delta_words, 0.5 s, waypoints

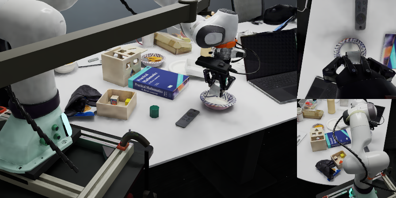R 290 601 1086, 0 100 3, -75 -2 66, 42. Camera 666, 0 50 86, 100 0 0

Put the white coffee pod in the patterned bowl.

R right 10 down 38 away 10 tipnear 2 cw 1 close 40
